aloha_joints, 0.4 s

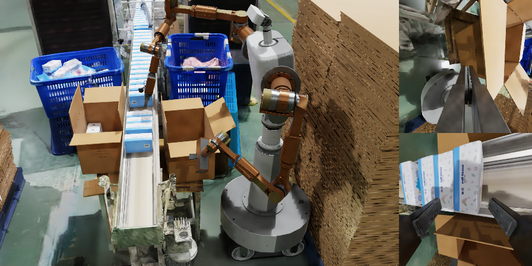R joints 11 55 -2 -89 83 57 74, 563 -154 482, 28 29 -92, 2 -96 -29, 61. L joints 72 94 -67 -115 -29 80 -42, 317 145 312, 17 -65 -74, -11 -76 64, 0. Camera 458 1622 1490, -9 -82 -56, -99 10 0
[1.261, 1.644, -1.164, -2.010, -0.512, 1.390, -0.740, 0.00, 0.199, 0.967, -0.043, -1.550, 1.444, 0.988, 1.294, 0.73]

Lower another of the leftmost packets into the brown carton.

[1.274, 1.642, -1.160, -2.012, -0.507, 1.383, -0.732, 0.00, 0.142, 1.002, 0.003, -1.376, 1.505, 0.953, 1.138, 0.72]
